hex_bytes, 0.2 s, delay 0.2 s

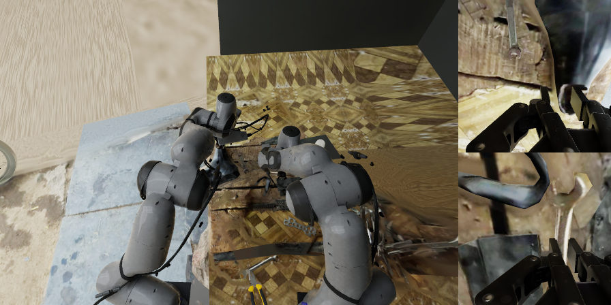R 229 1201 670, 0 100 0, 3 0 100, 17. L -33 1123 803, -2 100 6, -97 0 -22, 33. Camera 1214, -2 83 55, 100 2 0

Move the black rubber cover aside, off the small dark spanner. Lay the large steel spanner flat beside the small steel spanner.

8027FE747800800800FFF8008008007FB8007FA9E4
